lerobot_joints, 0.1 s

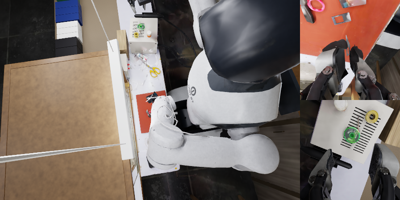R joints 72 -44 -129 -69 -91 -25 -78, 259 -588 298, -9 38 -92, 97 23 0, 56. L joints 159 102 -130 -105 -31 20 -29, 223 2 69, 0 0 -100, -96 -28 0, 4. Camera 318 149 1094, -4 -24 -97, -99 16 0
{"right_j1.pos": 72.3, "right_j2.pos": -43.6, "right_j3.pos": -128.6, "right_j4.pos": -69.0, "right_j5.pos": -90.6, "right_j6.pos": -25.3, "right_j7.pos": -77.9, "right_grip.pos": 47, "left_j1.pos": 158.9, "left_j2.pos": 101.8, "left_j3.pos": -129.8, "left_j4.pos": -105.0, "left_j5.pos": -31.2, "left_j6.pos": 20.0, "left_j7.pos": -28.8, "left_grip.pos": 3}

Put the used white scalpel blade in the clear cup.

{"right_j1.pos": 72.3, "right_j2.pos": -43.6, "right_j3.pos": -128.6, "right_j4.pos": -69.0, "right_j5.pos": -90.6, "right_j6.pos": -25.3, "right_j7.pos": -77.9, "right_grip.pos": 47, "left_j1.pos": 157.7, "left_j2.pos": 101.2, "left_j3.pos": -130.4, "left_j4.pos": -105.9, "left_j5.pos": -31.5, "left_j6.pos": 20.1, "left_j7.pos": -29.1, "left_grip.pos": 0}
